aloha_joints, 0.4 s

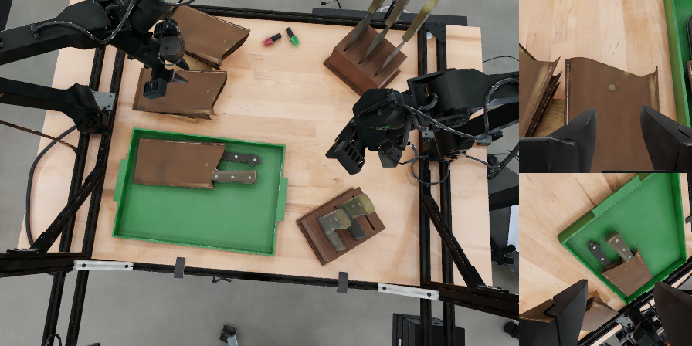R joints 15 75 78 -58 -2 -129, -84 -142 254, -16 54 -83, -78 45 44, 43. L joints 33 63 50 -46 18 29, 94 204 161, -2 -57 -82, -100 3 0, 28. Camera -298 0 967, 20 1 -98, 8 -100 1
[0.578, 1.106, 0.867, -0.810, 0.320, 0.507, 0.35, 0.267, 1.312, 1.356, -1.005, -0.033, -2.256, 0.54]

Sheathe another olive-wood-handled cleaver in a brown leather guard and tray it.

[0.578, 1.106, 0.867, -0.810, 0.320, 0.507, 0.35, 0.331, 1.262, 1.398, -1.132, -0.029, -2.532, 0.54]
